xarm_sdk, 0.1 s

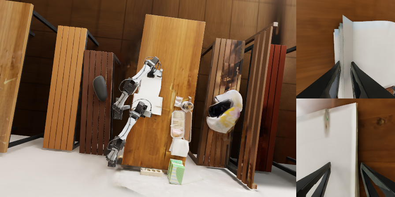R 267 250 26, 44 14 -89, -9 -98 -20, 71. L 296 582 23, 24 -25 -94, -9 -97 24, 26. Camera 278 317 1444, 0 3 -100, 99 11 0
right.set_servo_cartesian([267.1, 249.8, 25.5, -167.2, -24.7, -10.9])
right.set_gripper_position(616)
left.set_servo_cartesian([295.9, 581.8, 23.4, 165.9, -14.8, -1.6])
left.set_gripper_position(224)

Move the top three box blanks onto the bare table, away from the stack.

right.set_servo_cartesian([265.3, 250.0, 20.5, -167.8, -24.7, -10.6])
right.set_gripper_position(606)
left.set_servo_cartesian([297.3, 569.9, 22.3, 166.2, -13.8, -1.7])
left.set_gripper_position(222)
